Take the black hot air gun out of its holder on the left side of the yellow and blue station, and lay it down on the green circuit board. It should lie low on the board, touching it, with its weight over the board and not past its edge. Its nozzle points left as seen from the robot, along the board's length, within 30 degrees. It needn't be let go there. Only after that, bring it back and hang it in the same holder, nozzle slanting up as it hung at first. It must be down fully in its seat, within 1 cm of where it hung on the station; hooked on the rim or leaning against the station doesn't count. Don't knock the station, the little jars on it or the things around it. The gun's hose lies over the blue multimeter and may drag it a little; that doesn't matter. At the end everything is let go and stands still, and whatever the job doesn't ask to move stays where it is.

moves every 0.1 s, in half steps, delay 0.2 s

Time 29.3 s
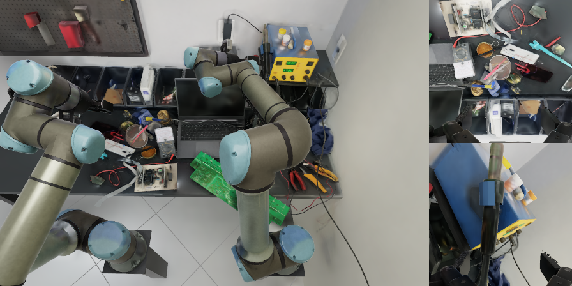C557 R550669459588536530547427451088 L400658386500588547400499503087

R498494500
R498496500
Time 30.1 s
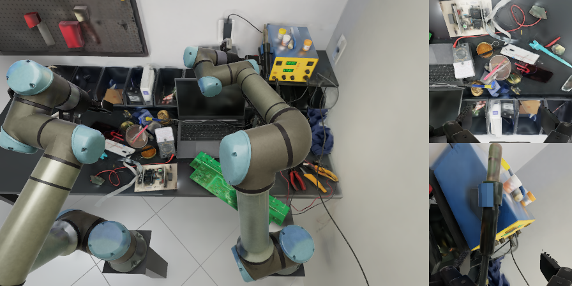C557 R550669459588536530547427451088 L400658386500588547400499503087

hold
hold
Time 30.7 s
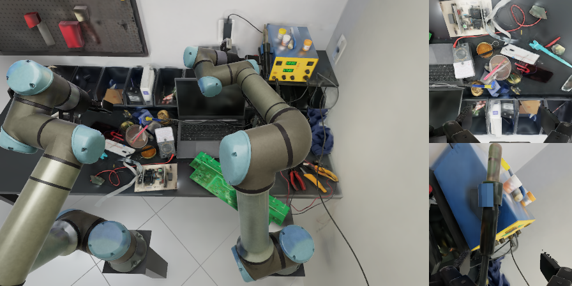C557 R550668459588536530547427451088 L400658386500588547400499503087

hold
hold
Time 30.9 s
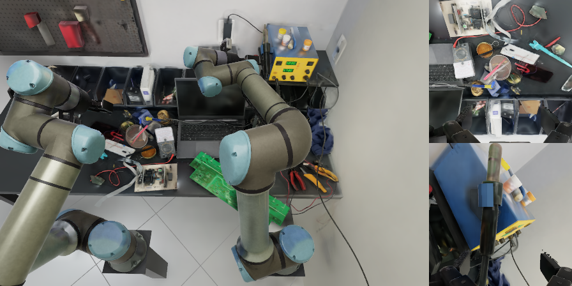C557 R550668459588536531547427451088 L400658386500588547400499503087

done
